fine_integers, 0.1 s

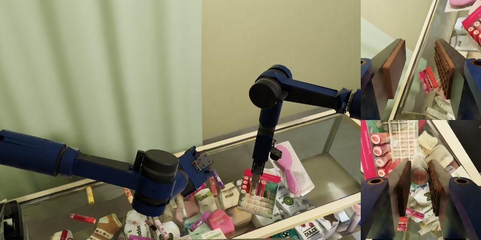R 505 -189 182, -5 3 -100, -94 35 6, 16. L 494 -36 271, 78 -38 -50, -62 -55 -56, 27. Camera -120 30 936, 76 0 -65, -1 -100 -2
50537,-18884,18160,17752,-25577,-857,1598,49413,-3560,27069,-21968,14249,-15070,2705

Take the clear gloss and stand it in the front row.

50691,-19046,18053,17731,-25545,-438,931,49410,-3563,27068,-21964,14253,-15069,2800
